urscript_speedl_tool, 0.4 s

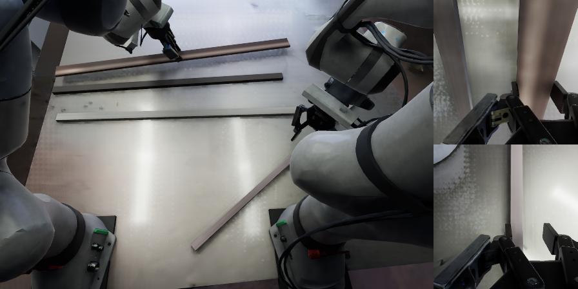R 263 658 381, -36 87 -33, -69 -1 73, 43. L -125 656 742, 40 91 10, -20 -1 98, 44. Camera 706, 2 87 49, 100 -2 0

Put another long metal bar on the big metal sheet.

speedl(in_tool([0.041, 0.167, -0.011, 0.34, -0.27, -0.80]), a=5) # right
rq_move(128) # right
speedl(in_tool([0.063, 0.255, -0.030, -0.25, -0.01, -0.56]), a=5) # left
rq_move(244) # left
